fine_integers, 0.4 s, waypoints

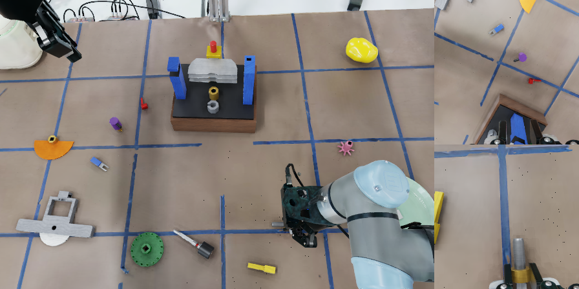R 328 -160 24, -1 34 -94, 100 1 -1, 22. L 581 256 363, 6 -14 -99, 90 44 0, 28. Camera 177 -28 802, 42 4 -91, -1 -100 -5
32773,-15979,2365,-20233,-20332,-3478,2151,58095,25636,36302,15959,25537,-1228,2753

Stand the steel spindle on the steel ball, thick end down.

41939,-11119,12769,-19594,-24805,-3219,983,58103,25633,36311,15954,25523,-1220,2723
